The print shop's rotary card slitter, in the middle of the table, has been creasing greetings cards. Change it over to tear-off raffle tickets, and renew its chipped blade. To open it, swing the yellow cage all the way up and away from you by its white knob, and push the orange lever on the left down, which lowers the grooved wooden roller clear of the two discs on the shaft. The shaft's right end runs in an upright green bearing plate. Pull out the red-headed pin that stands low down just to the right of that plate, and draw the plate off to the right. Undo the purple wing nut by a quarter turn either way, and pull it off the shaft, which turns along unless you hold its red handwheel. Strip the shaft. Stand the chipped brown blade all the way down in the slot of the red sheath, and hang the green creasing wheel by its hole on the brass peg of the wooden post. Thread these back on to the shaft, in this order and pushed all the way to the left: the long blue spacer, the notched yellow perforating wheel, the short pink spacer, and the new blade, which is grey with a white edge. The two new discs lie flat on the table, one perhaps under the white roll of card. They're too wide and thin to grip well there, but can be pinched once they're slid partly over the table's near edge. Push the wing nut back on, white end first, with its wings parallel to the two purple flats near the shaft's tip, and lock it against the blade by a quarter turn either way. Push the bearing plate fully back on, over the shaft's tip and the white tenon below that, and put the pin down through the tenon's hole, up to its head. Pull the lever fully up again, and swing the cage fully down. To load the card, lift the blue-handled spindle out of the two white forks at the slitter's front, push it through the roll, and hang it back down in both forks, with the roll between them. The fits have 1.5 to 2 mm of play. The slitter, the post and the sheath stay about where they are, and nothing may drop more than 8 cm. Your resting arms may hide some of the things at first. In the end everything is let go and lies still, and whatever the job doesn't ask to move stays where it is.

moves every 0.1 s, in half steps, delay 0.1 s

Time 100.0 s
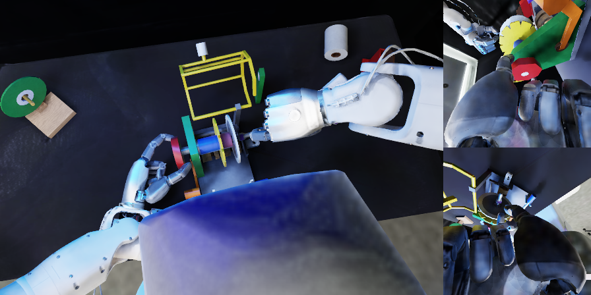C576 R527657298479595521597524490010e620574262 L476676289585514551447525581068e401625202

R596554540500552492516
R592558539500552492519
R590562539499550494513
R590564539501548494518
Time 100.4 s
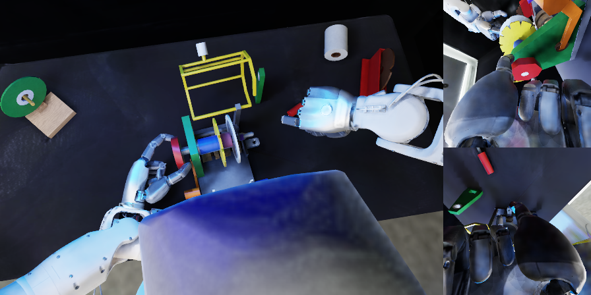C576 R548669307494596526586519452033e629579253 L476676289585514551447525581068e401625202

R588566538501546494514
R590566539501546496511
R590564537501546496507
R578552530503538496500
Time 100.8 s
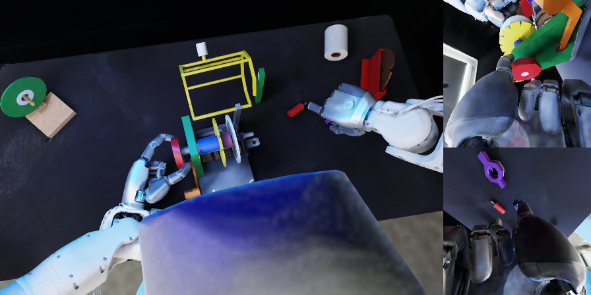C576 R568683317507596527563517424052e631584251 L476676289585514551447525581068e401625202

R565542523505530497500
R533522511502516498500
R506504501
hold
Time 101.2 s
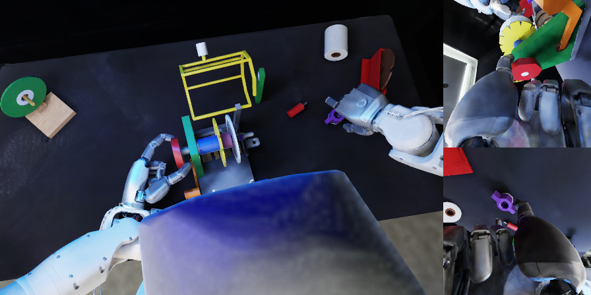C576 R579690321514595527549517414053e630587252 L476676289585514551447525581068e401625202

hold
R501526506
R505552515
R502542511
R499522504
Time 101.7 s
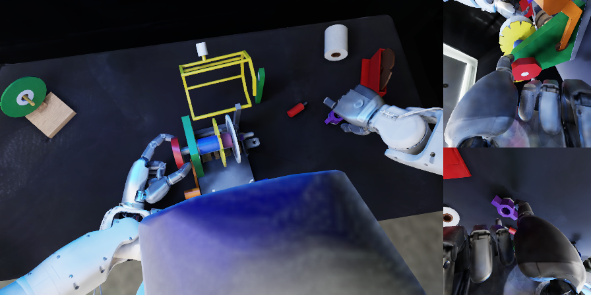C576 R580697323514595527549517414054e627589256 L476676289585514551447525581068e401625202

R502510502500500500460
R500502500500500500460
R498500500500500500470
R500500500500500500470
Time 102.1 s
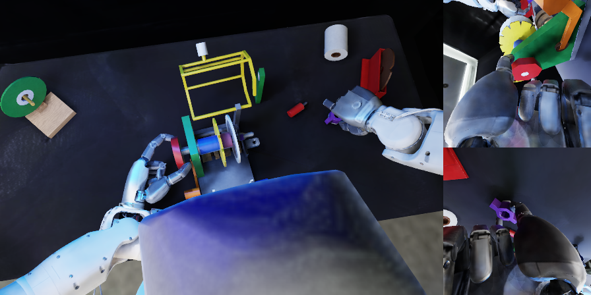C576 R580699323514595527549517414034e626590258 L476676289585514551447525581068e401625202

R500500500500500500470
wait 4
R489472496492506509490
R477442491483514515490
R454450486466526526490
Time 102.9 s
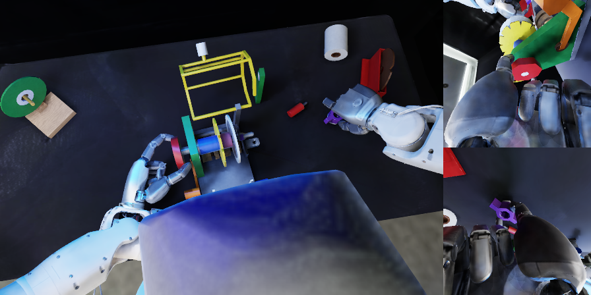C576 R578694322511597522545515412034e627589257 L476676289585514551447525581068e401625202

R431468478451538539490
R426472473449540541490
R428476471449538541490
R428476473448538543490
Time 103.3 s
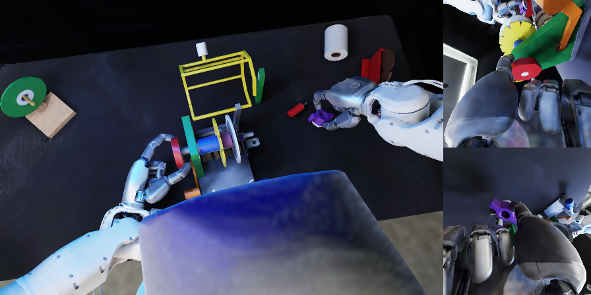C576 R564686317483598486517489402034e627587256 L476676289585514551447525581068e401625202

R428474473449540541490
R428476473449540541490
R430476473449540541490
R430476471449538541490
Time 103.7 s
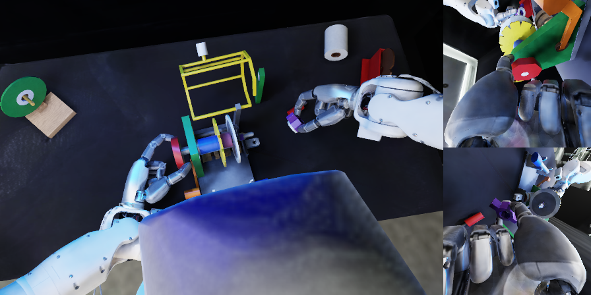C576 R547680311445574462496452412034e625590259 L476676289585514551447525581068e401625202

R428476471449540541490
R430478473449538539490
R434480474451536539490
R464490485475520521490
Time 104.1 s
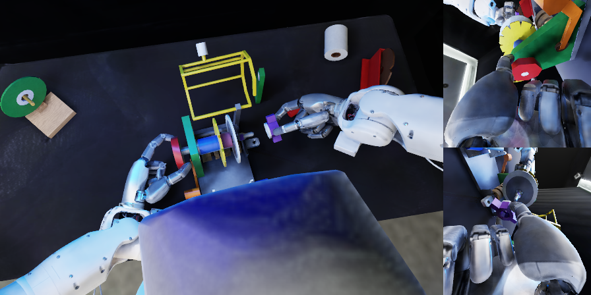C576 R532675306415536461494420440034e624594260 L476676289585514551447525581068e401625202

R493498496495504503490
hold
hold
hold
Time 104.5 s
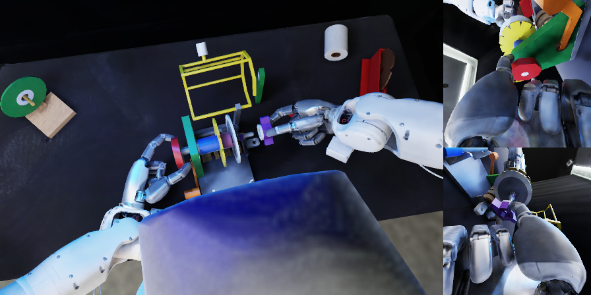C576 R529674304411529464495416446034e624596260 L476676289585514551447525581068e401625202

hold
R487498495
R471496492500498500490
R463496490
R459500490
R464502488
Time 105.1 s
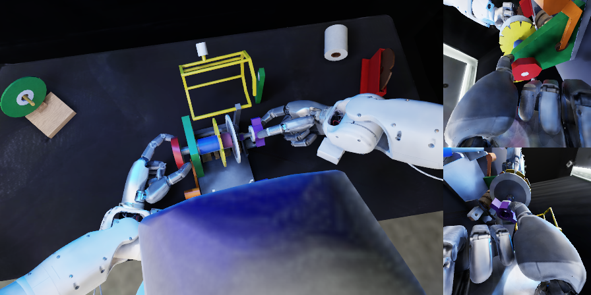C576 R523673303412529463495416446034e622596262 L476676289585514551447525581068e401625202

R469500490
R475500493
R477500493
R477500493
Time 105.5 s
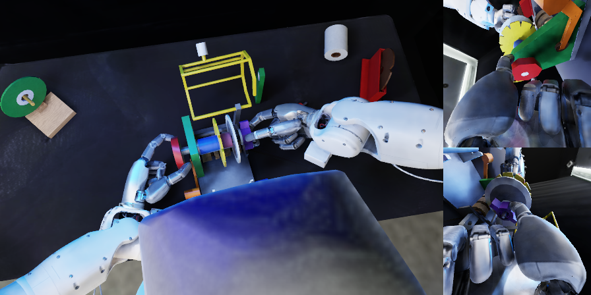C576 R516673301412529463495416446034e619597265 L476676289585514551447525581068e401625202

R477500493
R486500497
hold
hold
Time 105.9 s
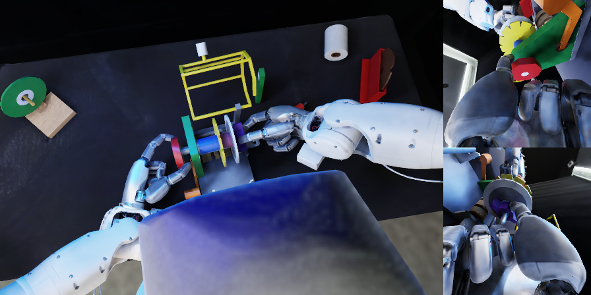C576 R513673300412529463495416446034e617598266 L476676289585514551447525581068e401625202

hold
R498500500515500505490 L500500500484500497490
R498500498531500510490 L500498498469500492490
R500500498534500511490 L499498496465500491490
R500500498537500510490 L500498498465500491490
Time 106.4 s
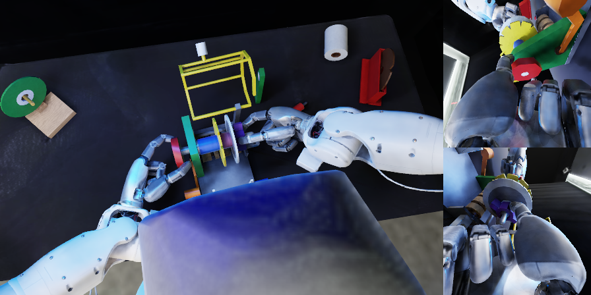C576 R513674300410530468499425434034e618599265 L476675289585518549448539576068e399621202

R498500498537500510490 L500498498465500491490
R498500498536500512490 L498498498465500491490
R500500498536498512490 L500496498465500491490
R498500498535498509490 L500496498465500491490
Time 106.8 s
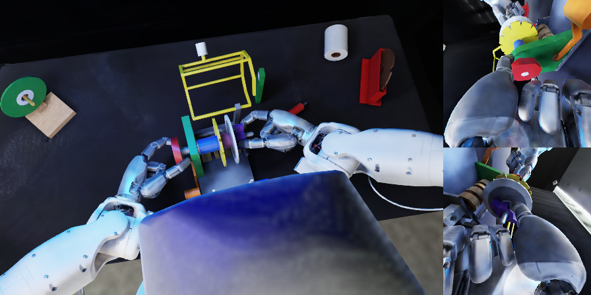C576 R513674300408531477504447415034e619603264 L476675289587524543452562562068e397616202

R498500500535500509490 L498498498480500496490
R498500498537500510490
R498500498537500510490
R500502498537500510490
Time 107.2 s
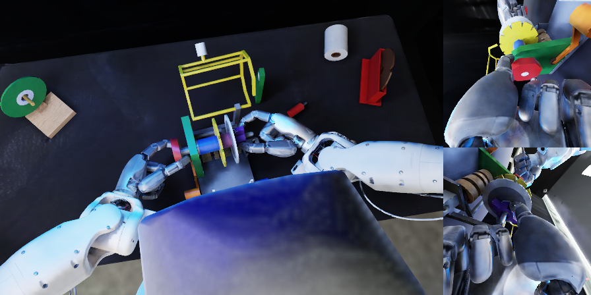C576 R513674300406530485506473404034e618608263 L476674288588527540454570554068e396613202

R500502498537498510490e497542483
R498500498534498511490e499548477
R498500498519500506490
R498500498
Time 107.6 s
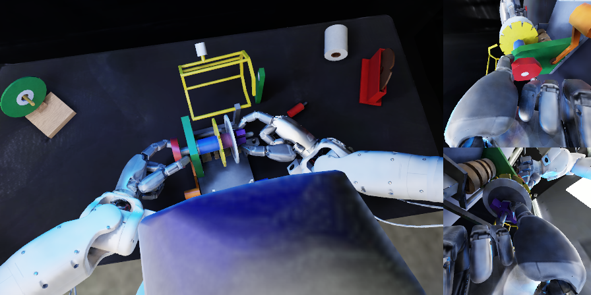C576 R513674300404526492508499400034e617615261 L476674288588527540454570554068e396613202

hold
hold
R500500498500500500524
R500500498500500500524
R498500500500500500518
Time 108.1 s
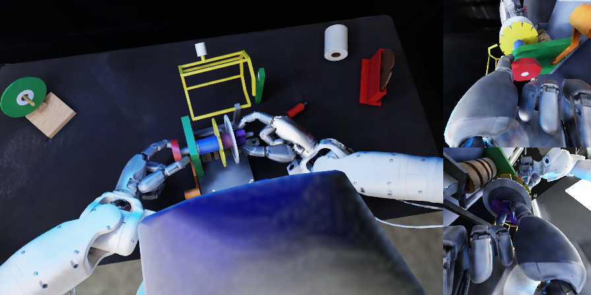C576 R513674300404526493508500400042e617616261 L476674288588527540454570554068e396613202

hold
hold
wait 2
R534492503
R568482506
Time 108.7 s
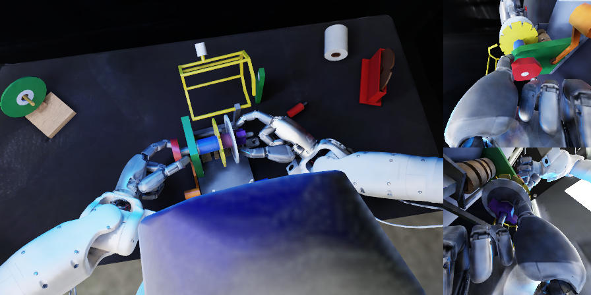C576 R514673300404526493508500400051e618615260 L476674288588527540454570554068e396613202

R585480525496502489500
R590482539494504480500e553456452
R575500564499506475500e531476470
R561524582500506471500
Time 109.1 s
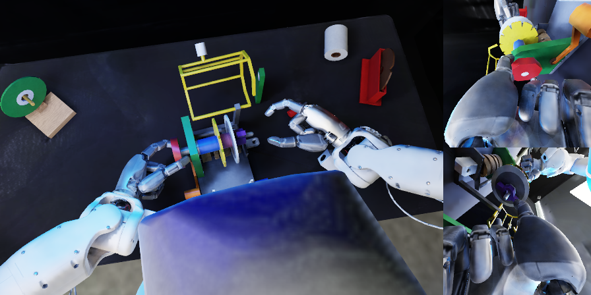C576 R531670307407536494506497400051e627608253 L476674288588527540454570554068e396613202

R538530592503502476506
R524536595504500478506
R504536593504494480506
R489534592505490485500
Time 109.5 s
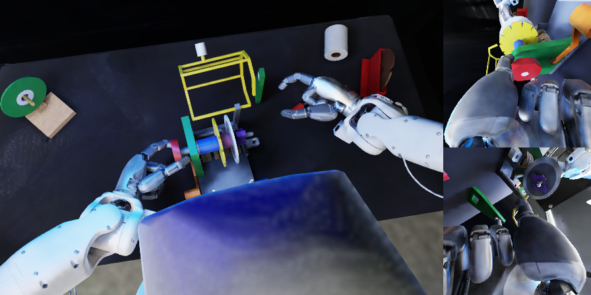C576 R540678327415553496504498400057e622608258 L476674288588527540454570554068e396613202

R469524571504486493500
R456516554500484500500
R472508527500492502500e462528517
R487500502e496512497
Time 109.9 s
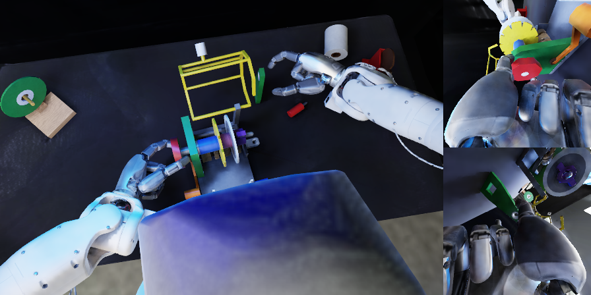C576 R535682342418557490513500401059e609613269 L476674288588527540454570554068e396613202

R502504498
hold
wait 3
R478516496
R456530493
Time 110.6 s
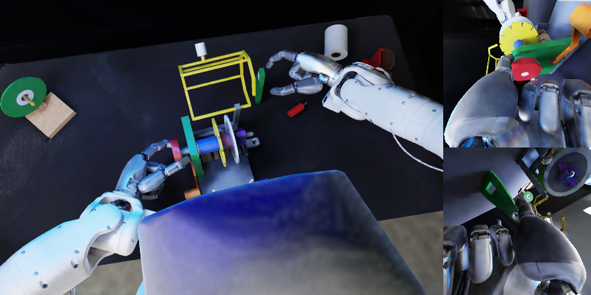C576 R533684342418557490513500401059e608615268 L476674288588527540454570554068e396613202

R464524495
R480514498500498498500
R492506500500500498460
R498502500500500500460e501508494
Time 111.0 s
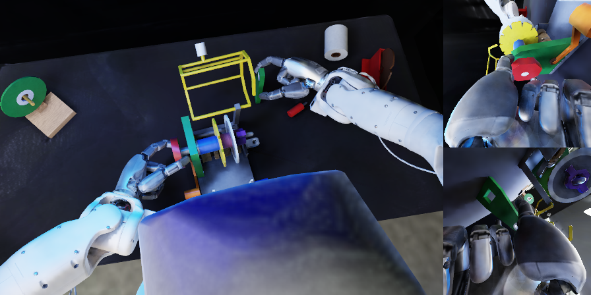C576 R527688341419557489513500401050e604618270 L476674288588527540454570554068e396613202

R502502500500500500463
R500502500500500500463
R500500500500500500463
hold
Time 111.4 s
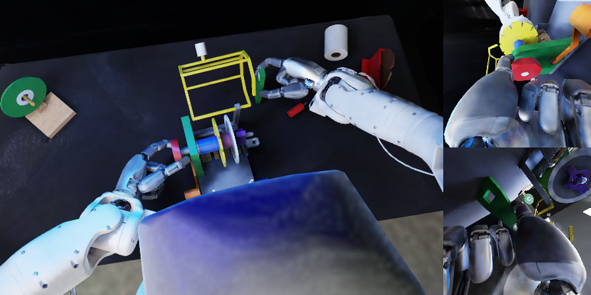C576 R527688341419557489514500401041e605618269 L476674288588527540454570554068e396613202

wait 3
R509476475498496502490
R518452451495490503490
R526458432496482501490 L500500500500500500504
R527474410496474499490
R516502403501480496490
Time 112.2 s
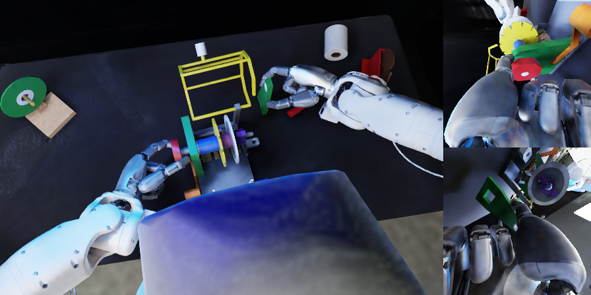C576 R530681327420556478525497403041e614612265 L476674288588527540454570554068e396613202

R503524405506486491490
R497522416504500499490
R498514432503516507490e534512456
R501508464501510504490e521512469
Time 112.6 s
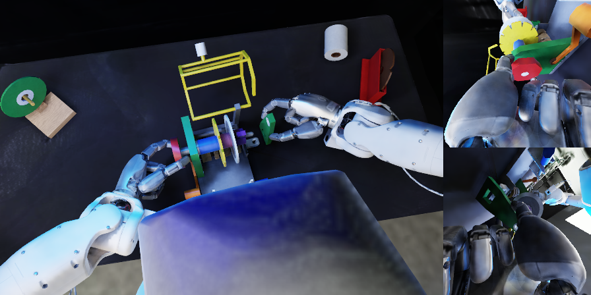C576 R531684308422558476529499404041e622610259 L476674288588527540454570554068e396613202

R502502492
hold
hold
hold
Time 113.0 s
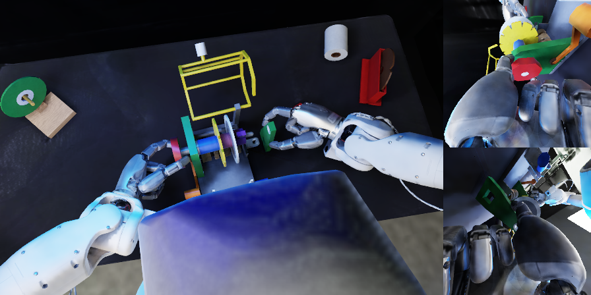C576 R531685305421557478527499404041e624612255 L476674288588527540454570554068e396613202

R488496498
R476496495502500500490
R476498495
R480498496
R475498495
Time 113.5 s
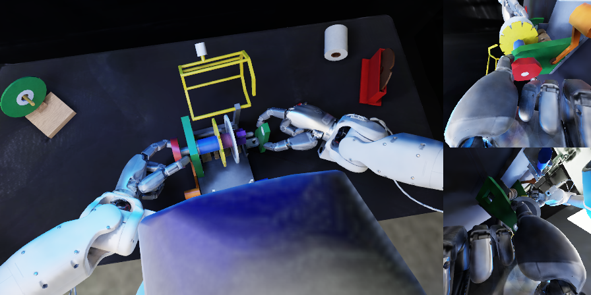C576 R527684304421557478527500404041e623612256 L476674288588527540454570554068e396613202

R469500492
R473500492
R480498496
R482498496
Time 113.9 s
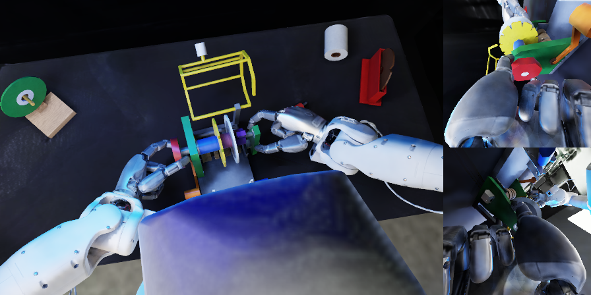C576 R522684303421557478527500404041e621613258 L476674288588527540454570554068e396613202

R481500494
R488500498
hold
hold
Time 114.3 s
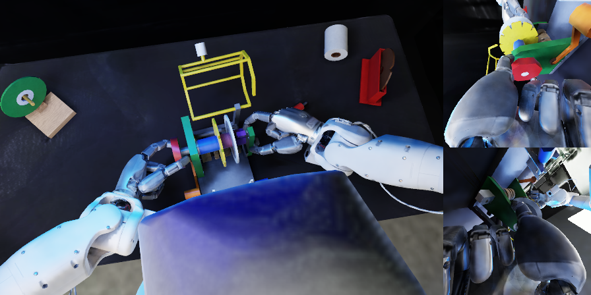C576 R519684302421557478527500404041e620614259 L476674288588527540454570554068e396613202

hold
R498500500500500500523 L500500500500500500526
R500500500500500500523 L500500500500500500526
R500500500500500500517 L500500500500500500512
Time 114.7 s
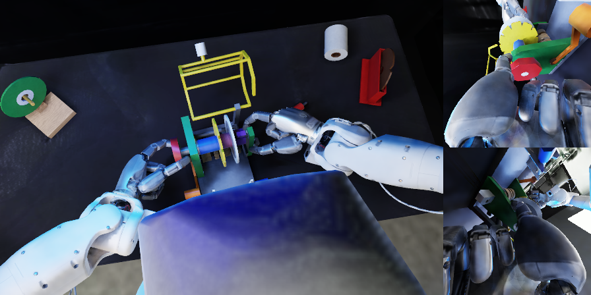C576 R519684302421557478527500404048e620614259 L476674288587527540454570554081e396613202

hold
hold
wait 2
R532484513504498491500 L469494479504502501500
R564466525510496482500 L437488459505502503500
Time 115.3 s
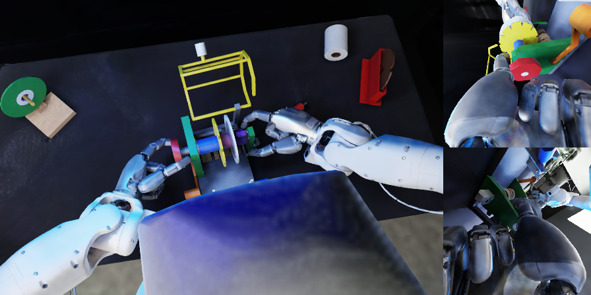C576 R520684302422559478527500404058e621613258 L475674287588527540454570555088e395612201

R565490540523492456500 L456514434508502512487
R554520544532488433500 L491540416511502517487
R548524546535486430489 L508540432503500515477
R546526546535484430489 L515534454495500513483
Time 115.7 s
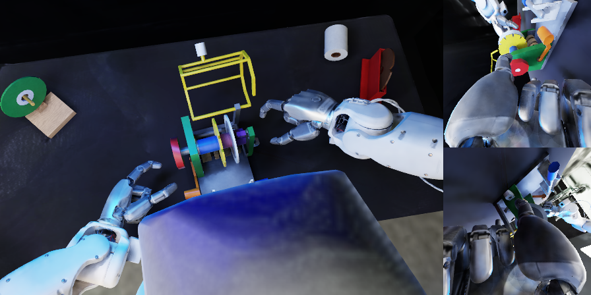C576 R533684310452587487536506407056e624603258 L469678273586532540449562559070e393605195

R544524546535484430486 L524530464492500517483
R544524546535486428491 L527530467492500521489
R544526544535486428495 L516518483496500511500
R544526544535484430500 L505504497
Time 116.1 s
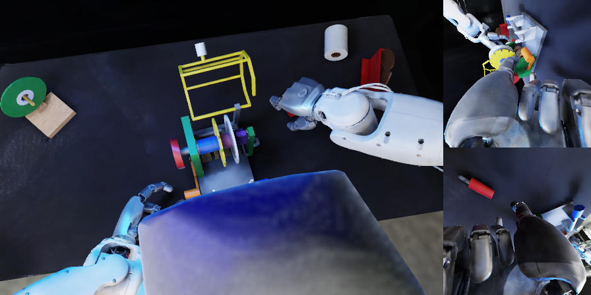C576 R544691320507599511550506414039e619598265 L473685265581545538441558556046e394608195

R523514525520490461500
R501502504504498493500
hold
hold
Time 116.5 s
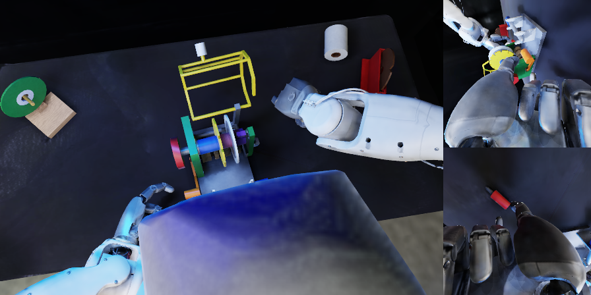C576 R548693324529593523556503417037e613598270 L474685265581545538441558556046e394609196

hold
R509524508500498500500 L524512511
R515548515 L550526525
R511540508 L543518519
R505522505500498500500 L525508509
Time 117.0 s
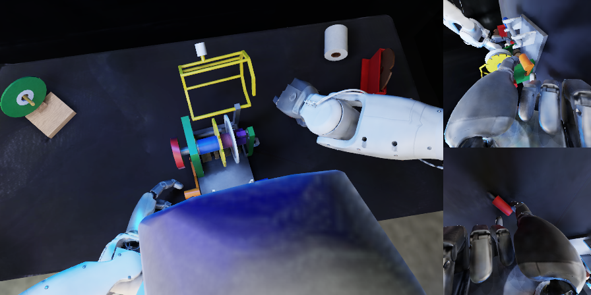C576 R550699327529593524557503418037e612600270 L480688268581545538441558556046e396616198

R502510502500498500465 L509506504500500500464
R498504498500498500465 L502502502500500500464
R498502498500500500487 L500500502500500500492
R500500498500500500487 L500500500500500500493
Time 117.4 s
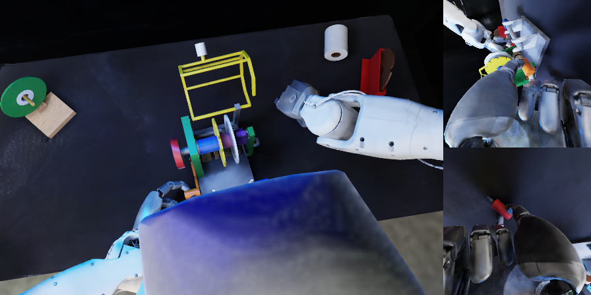C576 R551701327529593524557504418016e611601271 L482689269581545538441558556020e398618200

R500500498500500500487 L500500500500500500493
hold
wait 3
R495468493496510511490
R492434488489522522490
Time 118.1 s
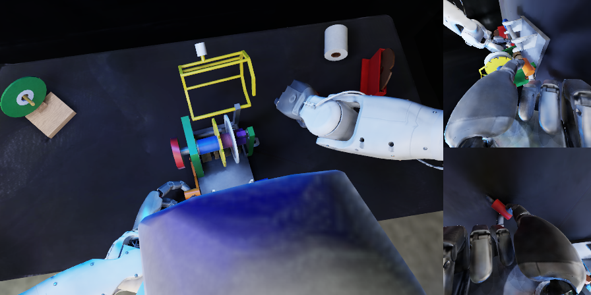C576 R550700326527593523556504417016e612601270 L482689269581545538441558556020e398618200

R489436482482538539490
R484452470477550554490
R482456460471544561490
R481454455470534567490
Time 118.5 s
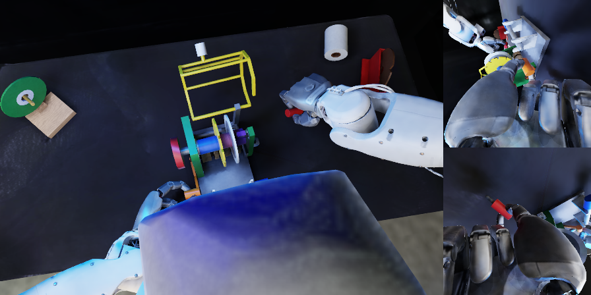C576 R546687320497600503528503404016e622599262 L482689269581545538441558556020e398618200

R479458455477518573490
R477464452484504578490
R468474457487498581490
R461484463494494580490
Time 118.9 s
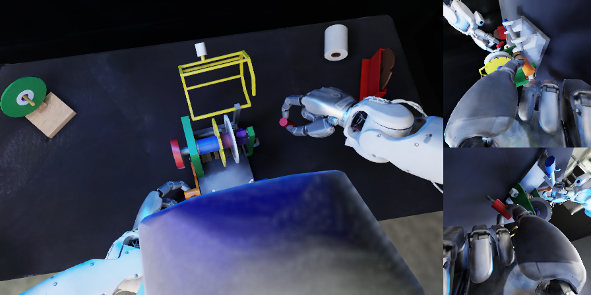C576 R540678310442580488518499402016e630602251 L482689269581545538441558556020e398618200

R447498471490492569490
R437508479482492560490
R442512484488496536490
R451518488495498515490
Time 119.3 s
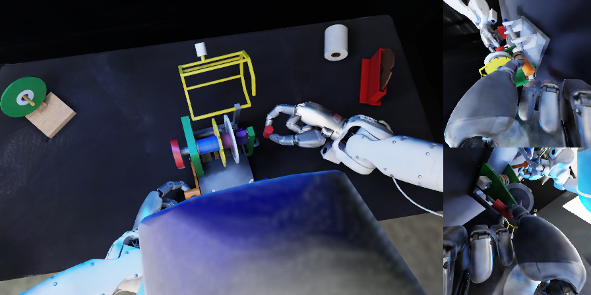C576 R528678304411542479522499403016e625612254 L482689269581545538441558556020e398618200

R475508495499498506490
R493500496e499510496
R500500500e504506493
hold
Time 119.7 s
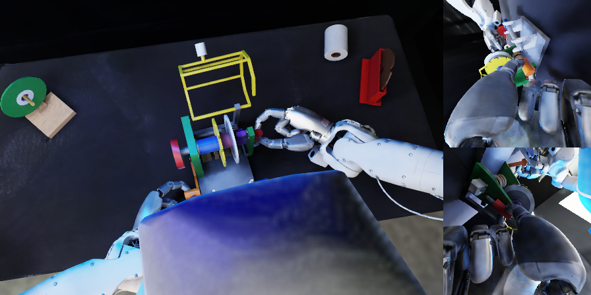C576 R524679303410537478523499403016e621616255 L482689269581545538441558556020e398618200

hold
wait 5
R498506500496500501490
R494514501491500502490
R494514499
